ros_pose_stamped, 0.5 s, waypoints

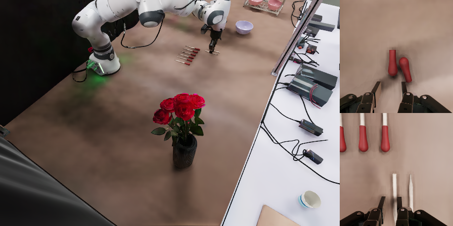R 528 -28 26, -1 -2 -100, -6 100 -2, 21. L 442 274 13, -2 0 -100, -96 27 2, 36. Camera 847 -1140 869, -29 48 -83, 86 51 0
right_pose: {position: {x: 0.5284, y: -0.0281, z: 0.0255}, orientation: {x: 0.029, y: -1.000, z: 0.008, w: 0.008}}
right_gripper: {position: 0.0209}
left_pose: {position: {x: 0.4415, y: 0.2738, z: 0.0126}, orientation: {x: 0.606, y: -0.796, z: -0.006, w: 0.006}}
left_gripper: {position: 0.0363}

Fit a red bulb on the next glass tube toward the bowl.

right_pose: {position: {x: 0.5316, y: -0.0237, z: 0.0166}, orientation: {x: 0.029, y: -1.000, z: 0.002, w: 0.004}}
right_gripper: {position: 0.0211}
left_pose: {position: {x: 0.4343, y: 0.2400, z: 0.0113}, orientation: {x: 0.607, y: -0.795, z: -0.001, w: -0.003}}
left_gripper: {position: 0.0362}
